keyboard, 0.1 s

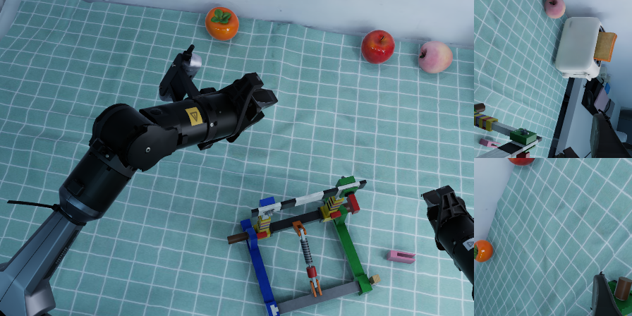R 325 783 270, -6 67 74, 36 71 -61, 29. L 35 618 365, 70 52 49, 50 -85 19, 29. Camera 1022, 0 91 42, 100 0 0

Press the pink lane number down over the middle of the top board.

R> d8 f2 s8 k4 e4 j4 L> f12 w9 k4 q3 l1
